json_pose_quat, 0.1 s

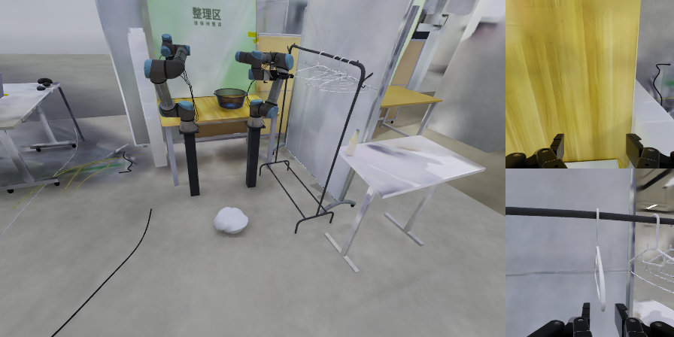R -291 -462 1223, -21 -98 1, -98 21 0, 30. L 369 384 1112, 38 -2 -92, -1 100 -2, 69. Camera -1921 381 1577, 78 -28 -55, -30 -95 6
{"right": {"position": [-0.291, -0.462, 1.223], "rotation": [0.552, 0.442, -0.549, 0.446], "gripper": 0.030}, "left": {"position": [0.369, 0.384, 1.112], "rotation": [0.194, -0.006, 0.981, -0.010], "gripper": 0.069}}

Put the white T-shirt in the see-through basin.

{"right": {"position": [-0.280, -0.418, 1.224], "rotation": [0.552, 0.441, -0.550, 0.445], "gripper": 0.071}, "left": {"position": [0.335, 0.447, 1.041], "rotation": [0.111, -0.023, 0.993, -0.026], "gripper": 0.070}}
